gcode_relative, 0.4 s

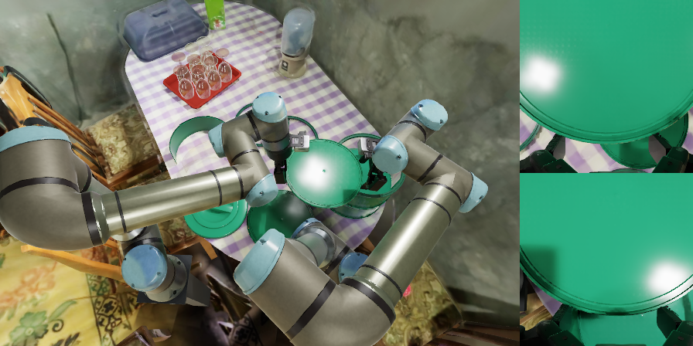R 299 -338 238, 1 20 -98, 100 -3 0, 88. L 312 -93 234, -1 -20 -98, -100 5 0, 88. Camera -140 -28 1071, 46 1 -89, 3 -100 0

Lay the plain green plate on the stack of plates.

T1 G91 G1 X-15.1 Y41.6 Z0.5
T2 G91 G1 X-14.8 Y42.2 Z0.1 A0.0 B0.0 C0.0 S87.4
